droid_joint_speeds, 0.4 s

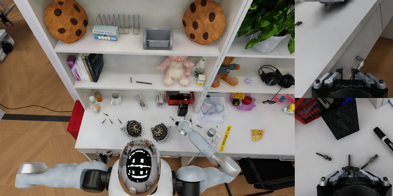R joints -39 40 -18 99 113 -21 59, 530 -268 12, 47 1 -88, -37 -90 -21, 10. L joints 70 -10 40 -109 -22 -9 -24, 280 273 -51, 64 -37 -67, -72 -58 -37, 21. Camera -143 -26 1368, 57 2 -82, 5 -100 1

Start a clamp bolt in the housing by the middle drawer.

[0.08, -0.06, 0.08, 0.16, 0.17, -0.04, 0.18, 1.00, 0.08, 0.14, 0.04, -0.15, 0.03, -0.03, -0.13, 0.78]
